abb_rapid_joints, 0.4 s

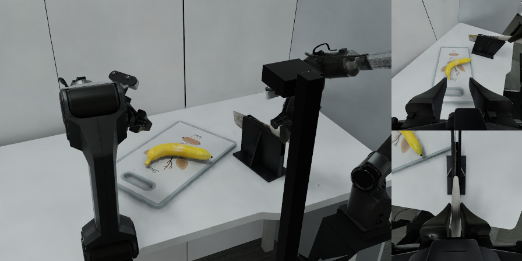R joints 28 70 -42 -6 53 18, 216 -216 138, 24 5 -97, 19 -98 -1, 18. L joints -4 84 -54 -59 47 91, 336 137 198, 39 -65 -65, -86 -51 0, 49. Camera -663 412 800, 79 -33 -52, -39 -92 0
T_ROB_R: MoveAbsJ [27.5,70.3,-41.8,-5.9,53.3,17.6], vmax, fine, tool0;
T_ROB_R: g_MoveTo 17.9;
T_ROB_L: MoveAbsJ [-3.8,84.3,-53.5,-59.1,46.6,91.2], vmax, fine, tool0;
T_ROB_L: g_MoveTo 48.7;

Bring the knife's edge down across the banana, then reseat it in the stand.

T_ROB_R: MoveAbsJ [27.6,70.4,-41.8,-5.9,53.4,17.9], vmax, fine, tool0;
T_ROB_R: g_MoveTo 43.5;
T_ROB_L: g_MoveTo 50.0;
